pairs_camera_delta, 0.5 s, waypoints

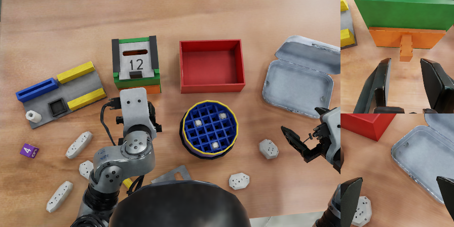R 280 16 613, -38 -54 76, 89 -44 13, 82. L -67 -17 655, -6 -55 83, 99 -11 0, 33. Camera 689, 0 -25 -97

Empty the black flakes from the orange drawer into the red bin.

R: position x=+0 y=+0 z=+0 | L: position x=+3 y=-3 z=-4 rotation rx=+0.9 ry=+0.0 rz=+0.3 grip=-1
